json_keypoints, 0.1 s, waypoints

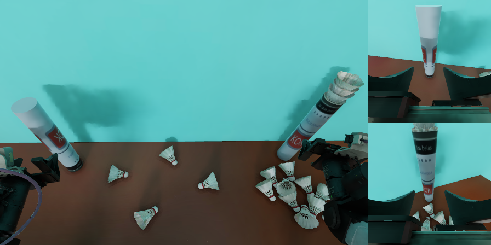R 460 -458 225, 95 -30 -2, -30 -95 0, 87. L 417 378 225, 99 16 -2, 16 -99 -1, 87. Camera 150 0 703, 64 -5 -77, -3 -100 4
{"right": {"points": [345.9, -422.0, 226.9, 476.4, -407.4, 225.1, 444.0, -509.4, 224.6]}, "left": {"points": [298.8, 359.5, 226.9, 425.7, 325.6, 224.1, 408.9, 431.2, 224.9]}}

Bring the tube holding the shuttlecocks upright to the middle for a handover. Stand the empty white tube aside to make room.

{"right": {"points": [347.1, -421.1, 227.3, 477.6, -406.2, 225.1, 445.5, -508.2, 225.3]}, "left": {"points": [299.8, 360.1, 227.1, 426.4, 324.8, 225.5, 410.6, 430.7, 225.8]}}
